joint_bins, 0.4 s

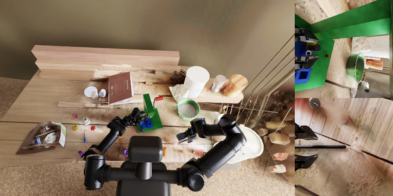R joints 64 -129 -14 -113 -21 15 29, 344 -348 20, -1 1 -100, 92 40 0, 35. L joints -18 23 -33 -97 17 33 -26, 515 11 69, 51 -73 -45, -82 -57 1, 32. Camera -110 -7 1276, 56 0 -83, 4 -100 2

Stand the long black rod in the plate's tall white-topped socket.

128 128 128 128 128 128 128 82 132 134 131 118 130 131 128 79
